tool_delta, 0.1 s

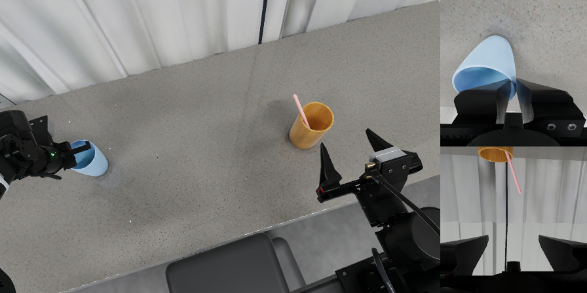R 219 471 178, -28 10 95, -96 4 -29, 84. L -377 669 209, -7 95 30, -94 3 -34, 7. Camera 763, -1 94 34, 100 1 0

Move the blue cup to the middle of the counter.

L489500468500499500493
